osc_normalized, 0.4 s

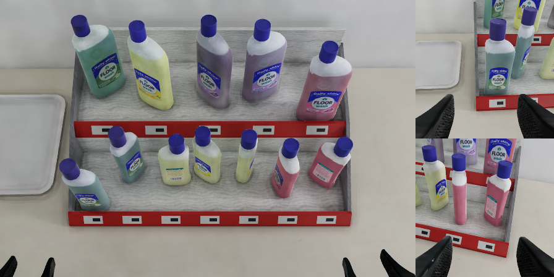R 189 -265 205, 92 14 -37, 17 -98 6, 57. L 187 280 203, 93 -7 -35, -7 -100 0, 57. Camera 5 -6 967, 48 0 -88, -1 -100 0

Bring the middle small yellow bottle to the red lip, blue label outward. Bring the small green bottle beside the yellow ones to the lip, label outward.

[0.207, 0.213, 0.184, -0.043, 0.141, 0.224, -0.13, 0.167, -0.064, 0.154, -0.018, 0.197, -0.007, -0.13]
